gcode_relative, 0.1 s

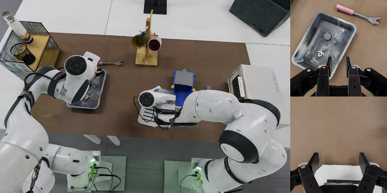R 414 -11 22, 43 -6 -90, -16 -99 -1, 76. L 414 319 252, 40 18 -90, 43 -90 0, 30. Camera -40 12 1045, 41 1 -91, 6 -100 1

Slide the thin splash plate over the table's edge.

T1 G91 G1 X-0.2 Y-2.1 Z-1.0 A0.1 B-0.1 C-0.1 S76.3
T2 G91 G1 X0.0 Y0.0 Z0.0 A0.0 B0.0 C0.0 S30.2
